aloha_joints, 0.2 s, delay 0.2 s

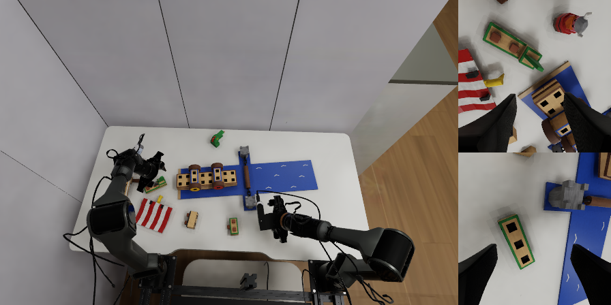R joints 53 82 -28 -35 20 -17, 193 -115 91, 36 22 -91, 91 14 40, 87. L joints 15 101 -62 -16 52 -41, 339 334 122, 17 -21 -96, 88 -42 24, 55. Camera -82 42 1089, 48 1 -88, 2 -100 0
[0.262, 1.761, -1.086, -0.286, 0.899, -0.716, 0.55, 0.930, 1.432, -0.490, -0.618, 0.350, -0.298, 0.88]

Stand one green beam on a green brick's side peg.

[0.571, 1.892, -1.119, -0.482, 0.990, -0.906, 0.55, 1.119, 1.588, -0.368, -0.707, 0.799, -0.244, 0.88]
